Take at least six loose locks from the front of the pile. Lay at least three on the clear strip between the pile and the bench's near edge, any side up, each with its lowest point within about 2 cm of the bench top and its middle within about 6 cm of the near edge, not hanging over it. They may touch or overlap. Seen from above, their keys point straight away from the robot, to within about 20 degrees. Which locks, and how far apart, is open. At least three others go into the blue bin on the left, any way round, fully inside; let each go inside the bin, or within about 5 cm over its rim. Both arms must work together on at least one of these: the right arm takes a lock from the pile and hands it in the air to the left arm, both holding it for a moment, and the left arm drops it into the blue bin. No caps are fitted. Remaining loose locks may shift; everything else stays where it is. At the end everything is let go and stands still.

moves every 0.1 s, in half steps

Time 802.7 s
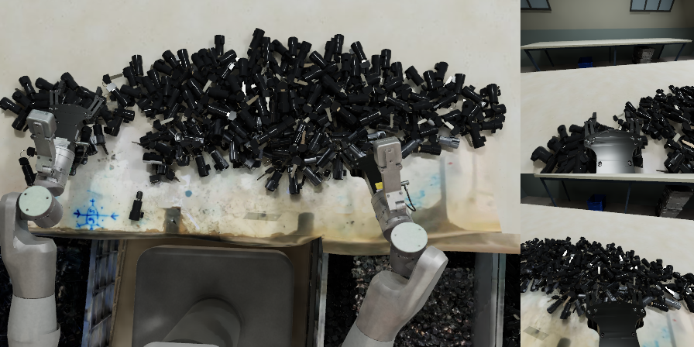C585 R550795291482558579598500522071e541788170 L409802322517529594598499483070e390794181

Re526490489
Re551480478
R502504496e565472474
R503506495e565468474
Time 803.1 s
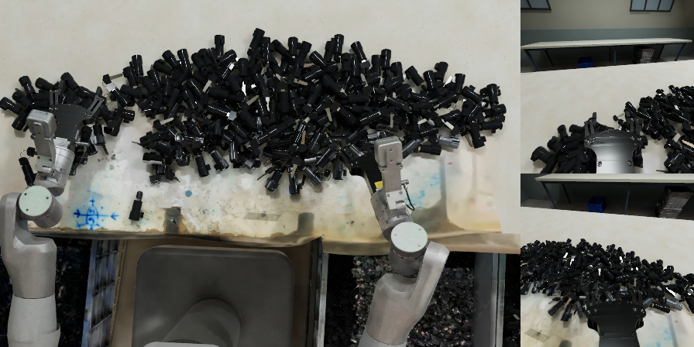C585 R550795292482557580598501522071e549785167 L409802322517529594598499483070e390794181

R505506496e565464477
R505504496e563460480
R505508496496498495500e570454481
R506510494497500494500e559458484
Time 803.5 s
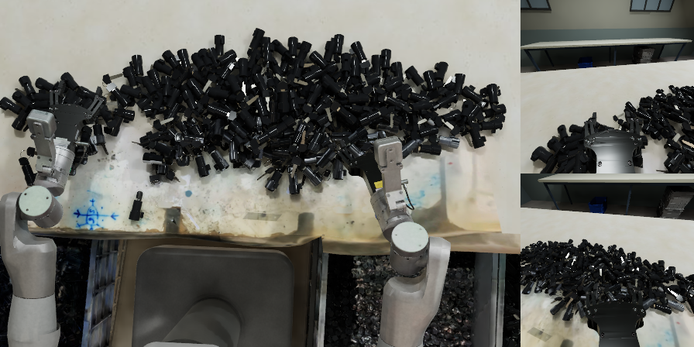C585 R550794292481557580597501523071e559780164 L409802322517529594598499483070e390794181

R509510496498502495500
R502506496
hold
hold
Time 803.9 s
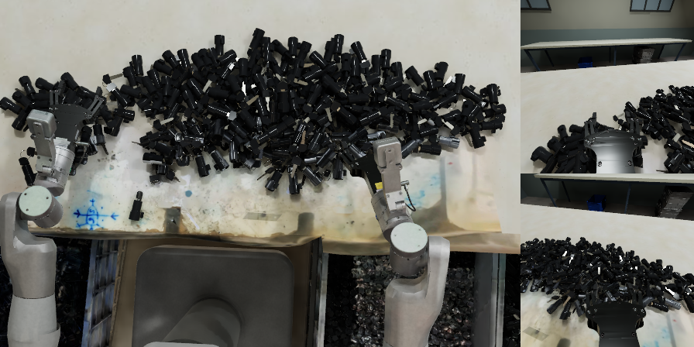C585 R550795291482558580598499522071e562777163 L409802322517529594598499483070e390794181

hold
hold
hold
hold
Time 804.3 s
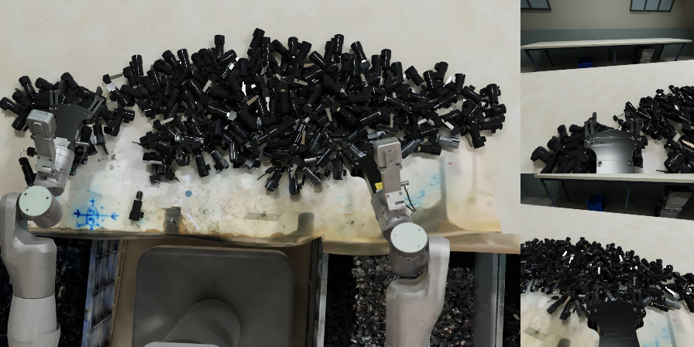C585 R550795291482558580598500522071e563776162 L409802322517529594598499483070e390794181

hold
hold
R496504495496496498472 L503500490496500500472
R493508492493494496472 L505502482491498500472
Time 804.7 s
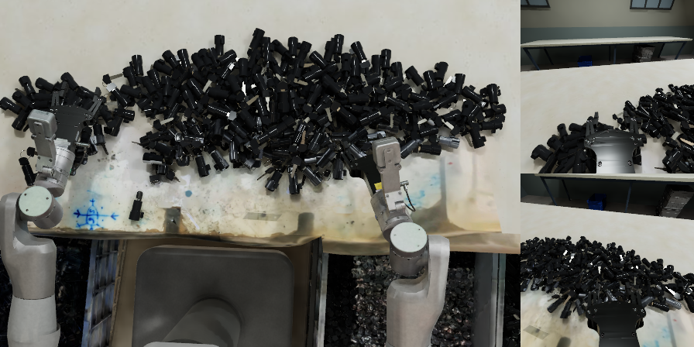C585 R550796290482559578597499523054e564775163 L409802320517531594599499483054e391794181

R487512486489490494481 L507498470486498497481
R481512485486486492500 L512500461482498495500
R483512486486486492500 L511496460481498497500
R484510487488486493500 L512498457480498496500
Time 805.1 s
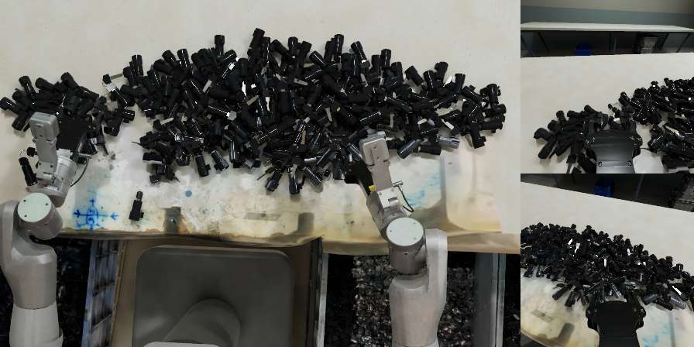C585 R546799287478568570595497532043e569771165 L411803312516544588599494484043e392795179

R485512485486486492500e540462515 L511496458481496497500
R487514486486488492500e540460518 L511496458481496497500
R491514488487488491500 L513496459480498496500
R489512487489488491500 L512496461482498495500
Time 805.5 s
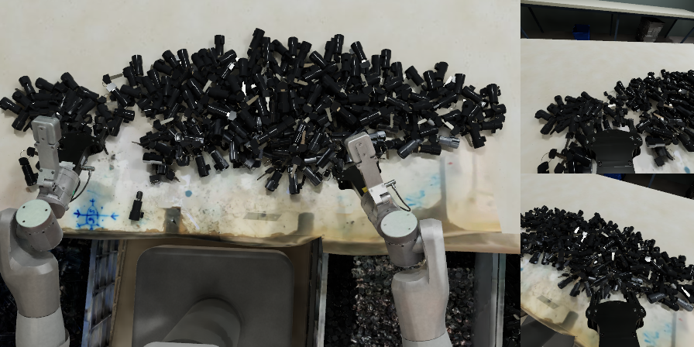C585 R543803284475575561591497541043e576765168 L414804303516557581599490487043e395795178

R488510489490488492500 L512494461482496495500
R488510489488488493500 L511496458480496496500e451492510
R491510488488488493500e528462524 L513494459480498496500e404482518
R491508491490490492500e528460524 L509502450477498501500e385472523
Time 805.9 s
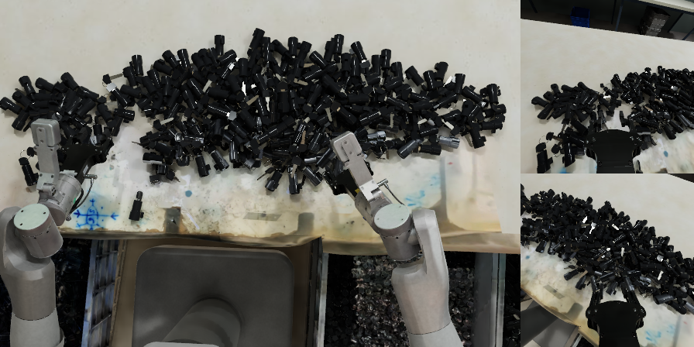C585 R539805280473581552587497549043e580760172 L417803297517565574598483492043e391795180

R496510491491490491500 L509506441471500502500e409474525
R491510491490490492500 L512506436470500501500e438478525
R491508491490490492500 L511502442472500501500e465486522
R490506492489490494500 L509500455479500500500
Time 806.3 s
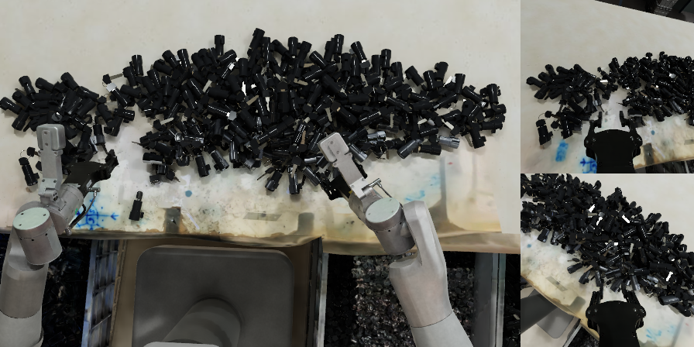C585 R537808277474586543583497556043e583755176 L419804286517577561598481496043e380791184

R494506494491490495500e516470529 L506496473488498500500
R495506497492492493500e514468528 L507498479491498500500e417458527
R497504496493492492500 L506498481492502502500e389438532
R495502497494492494500 L499502481493504505500
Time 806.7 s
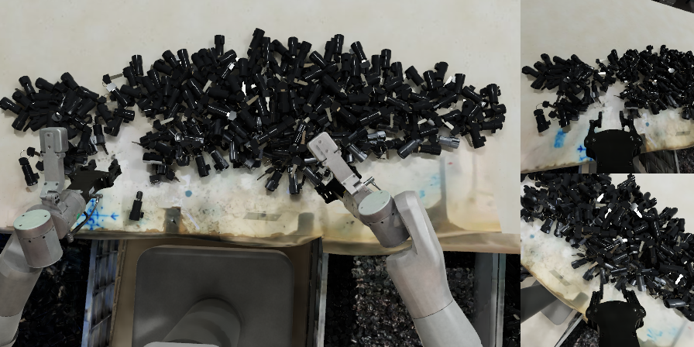C585 R535810275474590535579498562043e585750181 L421804281518581555598480498043e368784188

R495502497494494494500 L503502479491502504500
R495502497496494495500 L506502476490502501500e433440530
R492502498495494497500e507480520 L501502478493504505500
R495504497495494497500e506478522 L506504476493504505500
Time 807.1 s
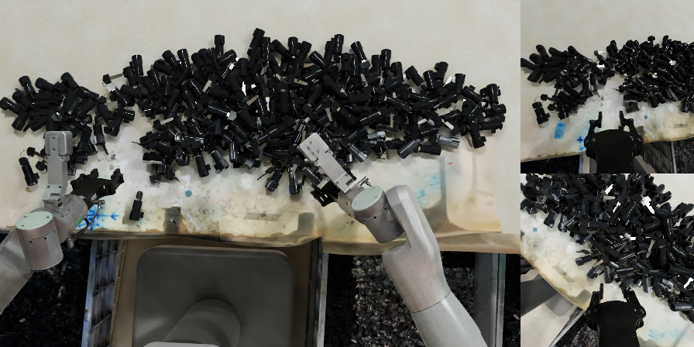C585 R533812273475592529576500565043e586748184 L422805276518585549598480498043e357774193

R501500503496496495500 L510506469491504504500e457446529
R499500502497496496500 L509506466490506506500e460442531
R495500502498496499500 L513510459491510509500
R495500502498496499500 L517514452490512510500
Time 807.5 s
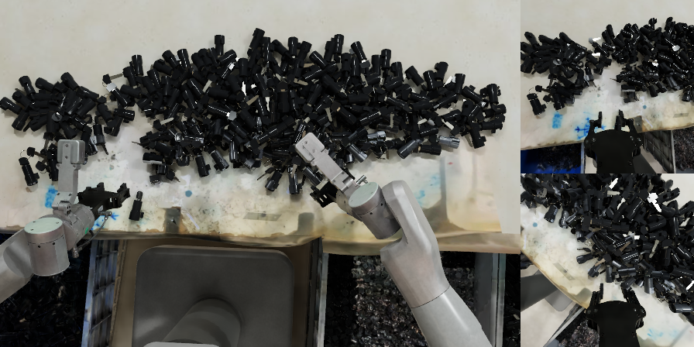C585 R532813272476594526574500568043e586746187 L426807268517589541599484495043e351765199

R498500504e504484514 L522518448487514511500e478438545
R497500501498500499500e505482512 L518514455489514512500e484442546
R505496503 L509506475496510507500
R503496506 L508504482497508505500
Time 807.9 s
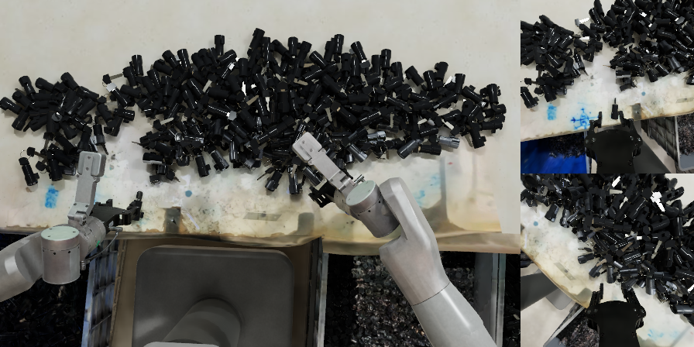C585 R532813272476594525573501568043e587744188 L429810260515593534599489488043e348756206

R503498504 L511508476494508506500
L511508476494508506500e500472530
Re503484506 L508504486496504503500
Re505482507 L504502489498504504500
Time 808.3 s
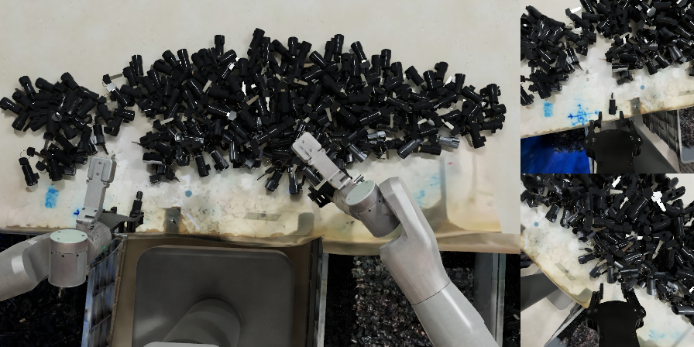C585 R531813272476594525573501568043e587743189 L431812256513594530598492484043e348753210

R504498505501498498500 L503504486
L505504487497504501500
L505502487e499478515
L505502487496502503500e498472520
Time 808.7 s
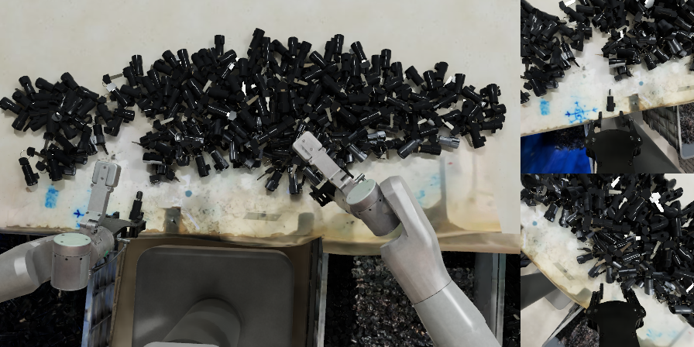C585 R532813272476594525573500569043e587742189 L432812253513595528598492483043e348751211

L500502488
Re504484505 L500500496
Re504484505
R504496500
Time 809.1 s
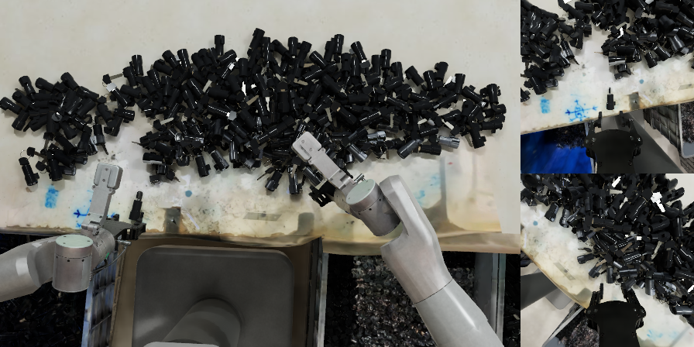C585 R532813272476594525573500569043e588741190 L432813253512595528598493482043e348749213

R500498500
R499502497
hold
hold
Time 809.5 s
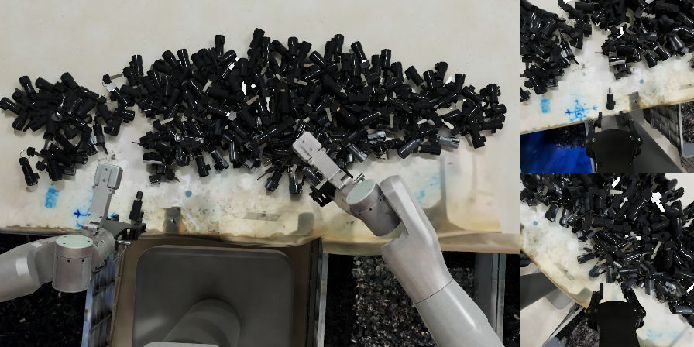C585 R532813272476594525573500569043e588740190 L432813253512595528598493482043e348749213

hold
hold
hold
R497516501 L504516505500504500500
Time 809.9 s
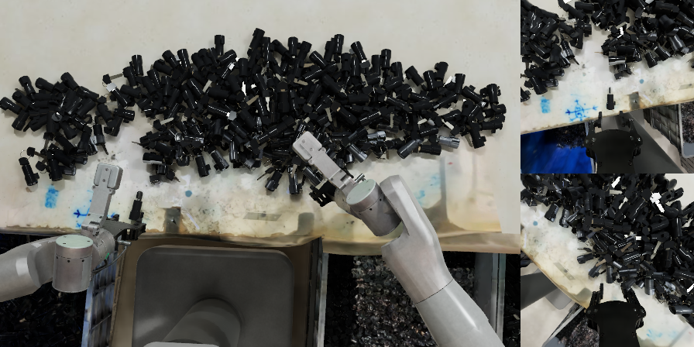C585 R532813273476594525573500569043e588740190 L432813253512595528598493482043e348749213

R495528502 L509528509
R493532501 L508532507498504499500
R494520499 L504520502e502488513
R496516500 L501516503e501484514
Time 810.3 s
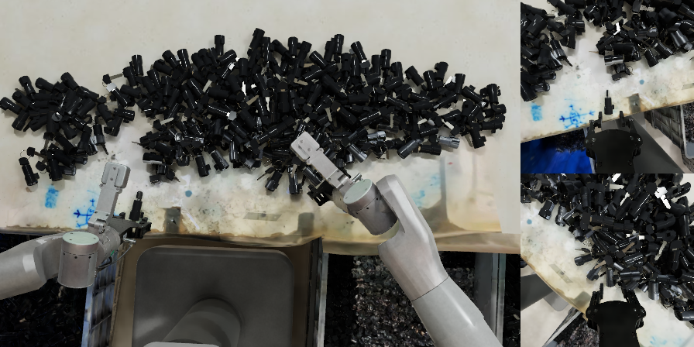C585 R531817273476594525573500569043e587742191 L433818254514595527597492479043e349749214

R495518502 L498514508
R495518502e498496512 L501514507
R495516502e499492513 L503514504
R500510504 L503516504
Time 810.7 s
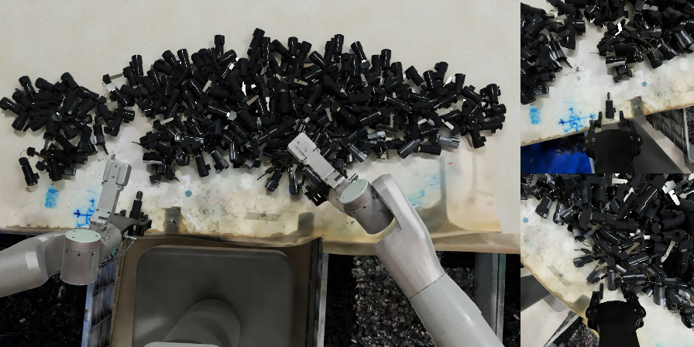C585 R530821273476594524573501569043e587742192 L433820255513595528598493479043e350749215

R499508506 L501516503e504488514
R495512504 L503514504e503486515
R496508503 L499506506
R497504501
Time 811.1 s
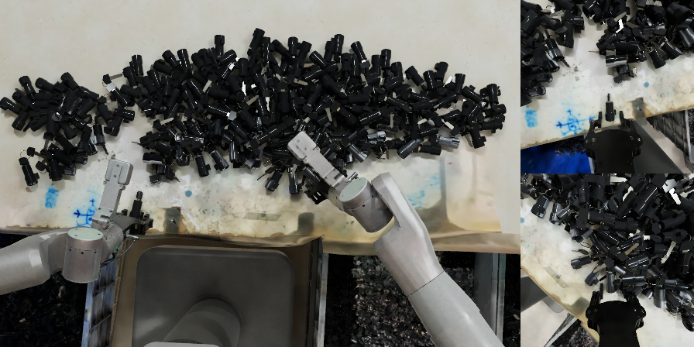C585 R530822274476594525573500569043e586743193 L434822255513595527598493479043e350747217

hold
hold
R498502499500500500460 L500500500500500500460
R498502499500500500460 L500500500500500500460
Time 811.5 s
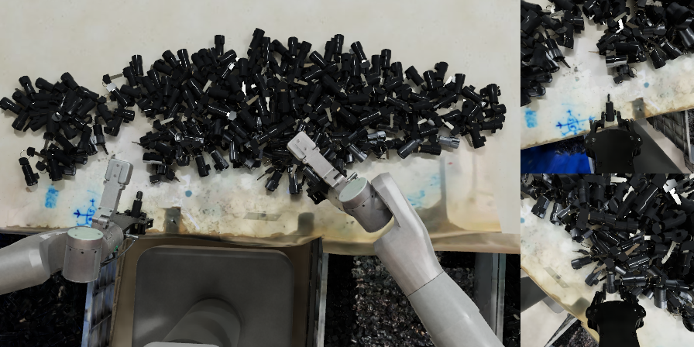C585 R530822274476594525573501569029e586743193 L434822255513595527598493479027e350747217

R500502500500500500471 L500500500500500500471
R502502501501500498473 L500500500500500500478
R502502501501500498473 L500500500500500500478
R502500501500500500473 L500500500500500500478
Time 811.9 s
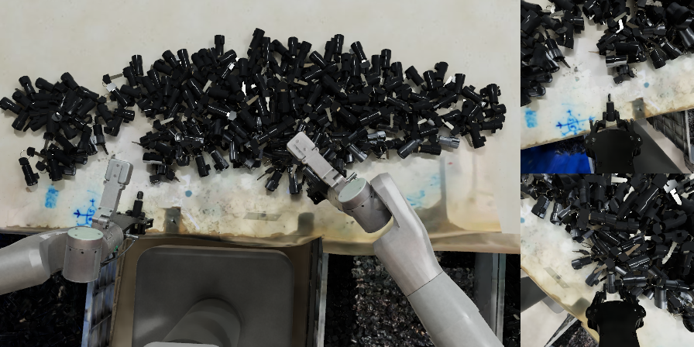C585 R530822274476594525573500569028e586742192 L434822255513595527598493479023e350747217

R510498490 L500486496
R520494481 L498470492
R526488473 L498462495
R524484477 L496464498
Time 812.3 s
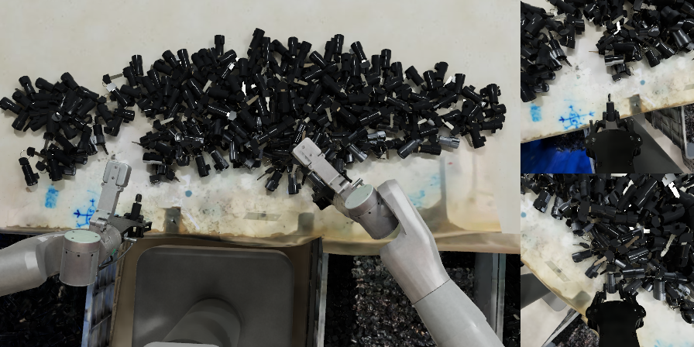C585 R533821270476594525573500569028e588739189 L434817254513596526597492479023e349745217

R520484481 L498470499e496474507
R515488485 L497478501e497472510
R509488489 L497486501
R505486491 L496492498
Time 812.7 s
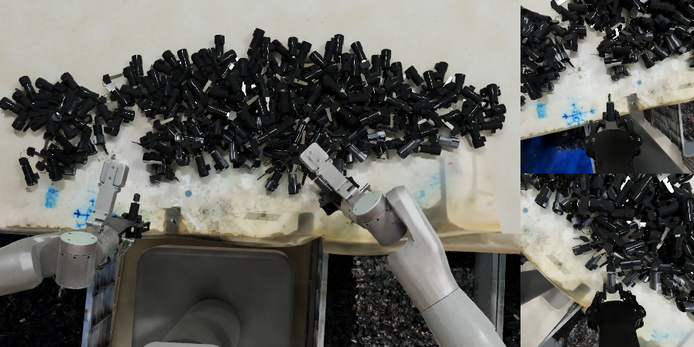C585 R536819268477594525573500569028e590736186 L434814254513595527597492479023e349742218

R504484493 L497496496
R504486493 L497496496
R503486495 L497496496e499482506
R503486495e505478498 L496496498e500478509
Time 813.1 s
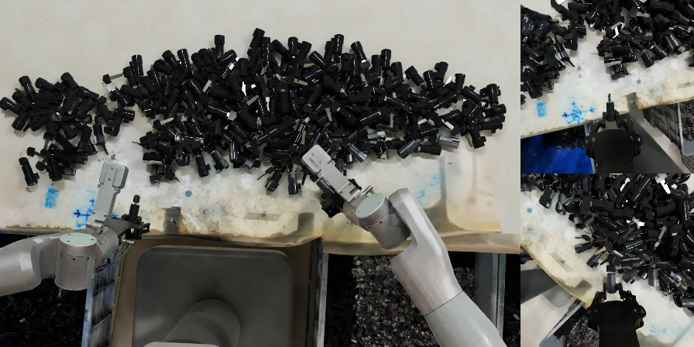C585 R536817267476594524573501569028e590734185 L433813253513595527598492479023e349740218

R502490496e504482502 L496496500
R505490503
R501494503
hold
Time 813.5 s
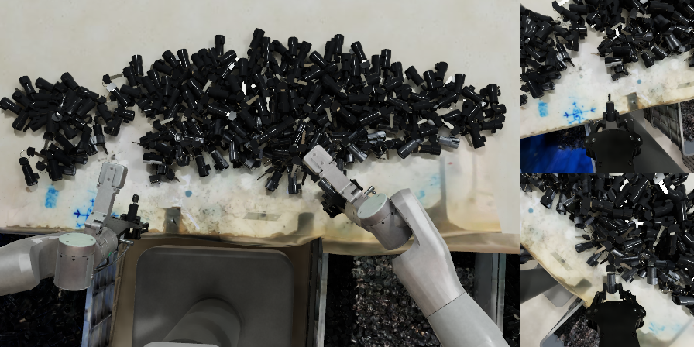C585 R537816267476594525573500569028e591732185 L433813253513595527598493479023e348738218

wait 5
R503500495500506500490 L489500499500496500490
R508500490500512500490 L478500499500490500490
R512502486499514497490 L458502497499482502490
R513504484499514497490 L443504496499478502490
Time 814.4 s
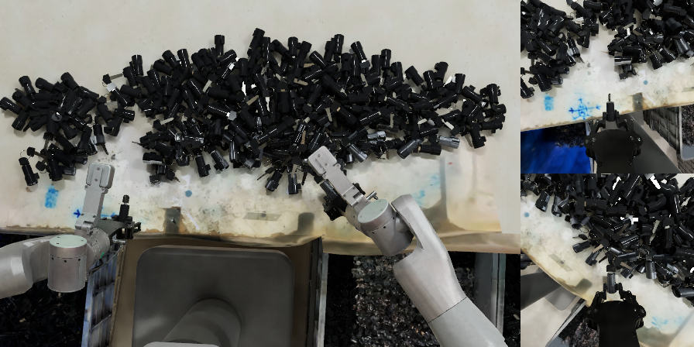C585 R538815265479594527578500562028e591730183 L427813253510595528599493488023e345737214

R512504486500514500490 L433504497499476502490
R515504485500514500490 L433502497498474499490
R515504485498514499490 L433502497498474499490
R513502484498514499490 L435502498500476500490
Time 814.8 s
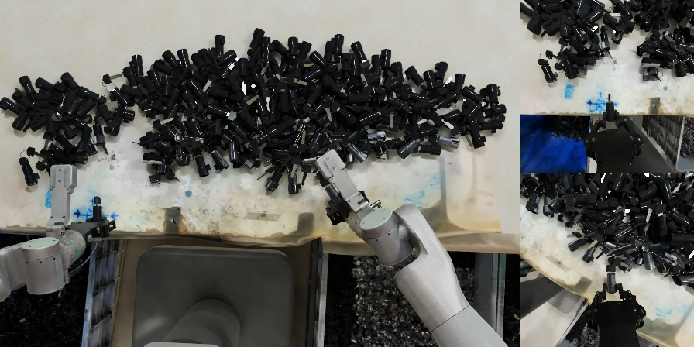C585 R540816262481594529584500554028e592728180 L414813252506596528600492506023e339733203

R512502486500514500490 L435502498500476500490
R513502484501514498490 L433502497500476500490
R515504485499516497490 L429502497497476501490
R513502484498514499490 L427502496497476501490
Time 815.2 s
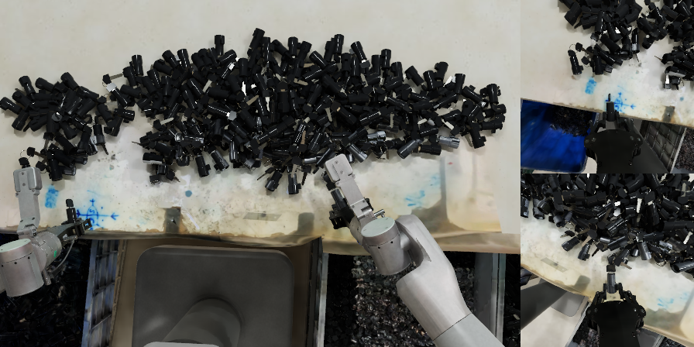C585 R543816260485594531590500544028e592725178 L401814251501596528597492522023e336729192

R512502486500514500490 L423502499500474500490
R515502485500516500490 L422502496500474500490
R509504489498508499490 L449502497499484502490
R509504489499508497490 L450502495499486502490
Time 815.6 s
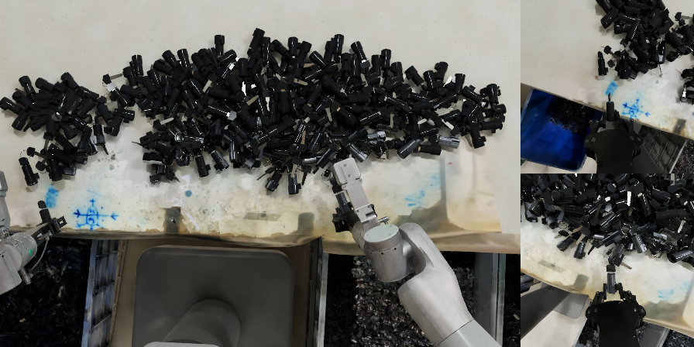C585 R545816258488594532593500536028e593723176 L389814251498596528593492536023e334725183

R511504488500512500490 L436502492499480502490
R509504489498508499490 L444502494499484502490
R512504486499510497490 L450504484497484501490
R510502485500514500490 L443504471498480499490
